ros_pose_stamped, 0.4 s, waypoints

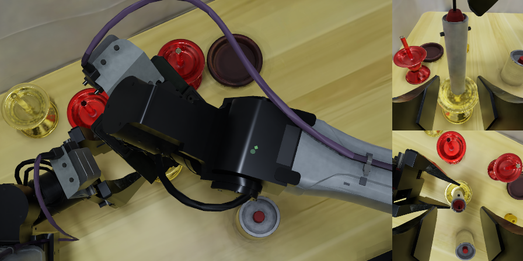R 303 8 236, 58 30 -76, 46 -89 1, 60. L 301 27 131, 9 -99 6, -100 -9 1, 52. Camera 117 23 958, 22 -9 -97, -38 -92 0
right_pose: {position: {x: 0.3030, y: 0.0079, z: 0.2365}, orientation: {x: -0.910, y: -0.225, z: -0.338, w: 0.080}}
right_gripper: {position: 0.0596}
left_pose: {position: {x: 0.3011, y: 0.0270, z: 0.1310}, orientation: {x: 0.508, y: -0.461, z: 0.536, w: 0.492}}
left_gripper: {position: 0.0520}

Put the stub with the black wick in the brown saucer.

right_pose: {position: {x: 0.3031, y: 0.0081, z: 0.2302}, orientation: {x: -0.915, y: -0.228, z: -0.324, w: 0.073}}
right_gripper: {position: 0.0602}
left_pose: {position: {x: 0.3011, y: 0.0270, z: 0.1311}, orientation: {x: 0.508, y: -0.461, z: 0.536, w: 0.492}}
left_gripper: {position: 0.0522}
